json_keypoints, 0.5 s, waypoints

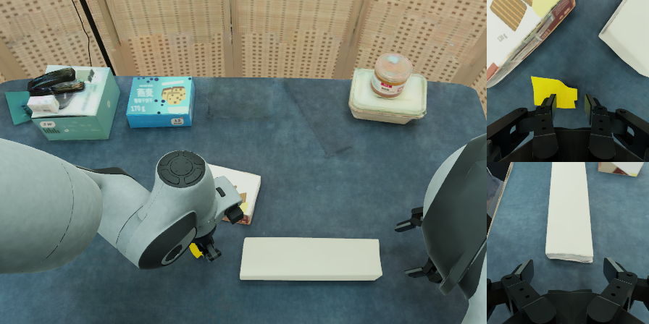R 330 -410 85, 0 67 -75, 100 0 0, 85. L 362 6 46, 0 0 -100, -84 -55 0, 36. Camera 77 -79 860, 52 -1 -86, -1 -100 0
{"right": {"points": [330.3, -489.9, 174.9, 277.6, -410.2, 85.4, 382.3, -410.0, 85.2]}, "left": {"points": [361.7, 6.1, 166.2, 338.5, -9.1, 46.2, 385.2, 21.4, 46.2]}}

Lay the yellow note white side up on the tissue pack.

{"right": {"points": [330.4, -489.8, 175.0, 277.4, -410.2, 85.5, 382.4, -409.8, 85.3]}, "left": {"points": [361.3, 7.5, 138.4, 337.8, -7.5, 18.3, 384.9, 22.7, 18.4]}}
